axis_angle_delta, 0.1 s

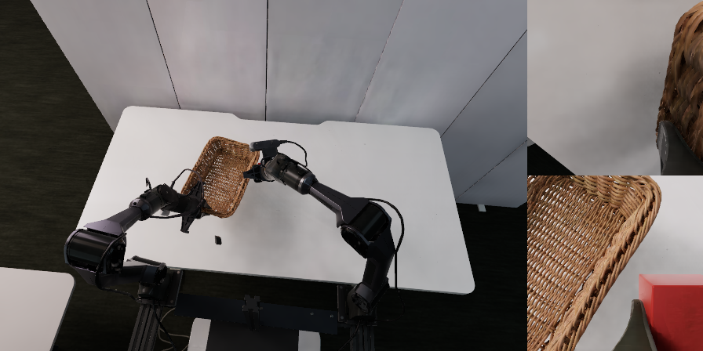R 345 4 211, 45 18 -88, 29 -95 -5, 49. L 224 192 137, 25 -41 -88, 91 -22 36, 12. Camera -193 -22 1116, 50 3 -87, 9 -100 1

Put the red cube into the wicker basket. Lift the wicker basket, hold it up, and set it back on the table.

right position: 1.7 3.8 -0.2; rotation: 0.12 -0.32 0.94 8.6; gripper: 0.8
left position: -0.2 0.0 -0.1; rotation: -0.06 0.88 0.48 0.6; gripper: 0.0
